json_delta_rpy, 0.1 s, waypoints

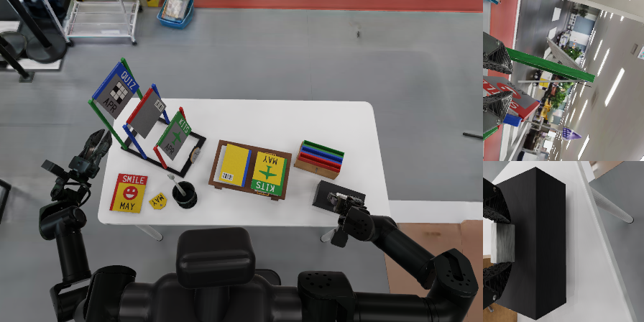R 382 -453 96, 48 -16 -86, 31 95 -1, 50. L 547 426 276, 92 -39 8, -40 -86 31, 24. Camera 35 -48 1315, 37 -1 -93, 2 -100 2

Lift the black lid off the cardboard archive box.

{"right": {"position": {"x": -1.1, "y": -0.1, "z": -13.5}, "rotation": {"roll": 0.0, "pitch": -0.1, "yaw": 0.4}, "grip": 0.41}, "left": {"position": {"x": 0.2, "y": 0.0, "z": 0.0}, "rotation": {"roll": 0.0, "pitch": -0.1, "yaw": 0.0}, "grip": 0.25}}
